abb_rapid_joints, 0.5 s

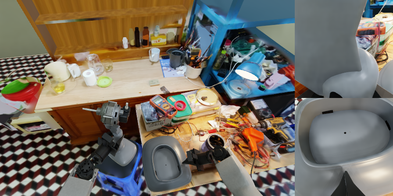R joints 10 -20 9 86 26 7 74, 388 -151 72, 0 71 -70, 100 1 0, 0. L joints -24 21 -3 -106 5 -2 21, 480 200 248, 85 -49 -20, -52 -83 -17, 48. Torso joints -269. Base. Camera 160 58 929, 63 0 -78, 0 -100 0
T_ROB_R: MoveAbsJ [9.5,-19.8,8.9,86.4,26.3,6.9,73.6], vmax, fine, tool0;
T_ROB_R: g_MoveTo 0.0;
T_ROB_L: MoveAbsJ [-23.6,21.4,-3.2,-106.2,5.0,-2.5,20.9], vmax, fine, tool0;
T_ROB_L: g_MoveTo 47.8;
Set_torso [-269.3];
Set_base [0.0,0.0,0.0];

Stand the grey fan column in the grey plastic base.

T_ROB_R: MoveAbsJ [9.6,-19.8,9.1,86.5,27.0,6.3,73.2], vmax, fine, tool0;
T_ROB_L: MoveAbsJ [-22.1,26.6,-5.1,-110.3,8.4,-2.2,30.0], vmax, fine, tool0;
T_ROB_L: g_MoveTo 5.4;
